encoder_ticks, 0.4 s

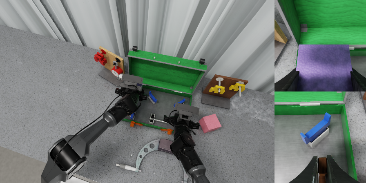R joints 31 108 -80 -47 32 67, 466 -96 57, 72 4 -69, 5 -100 0, 10. L joints -26 122 -100 33 37 -51, 528 139 56, 70 3 -71, 5 -100 0, 55. Camera 156 12 807, 43 13 -89, 29 -96 0
2404,3280,1139,1514,2413,2812,10,1747,3438,911,2422,2467,1462,55

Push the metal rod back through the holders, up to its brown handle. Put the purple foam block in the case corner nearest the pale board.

2415,3289,1127,1508,2422,2822,0,1747,3439,911,2422,2466,1462,72
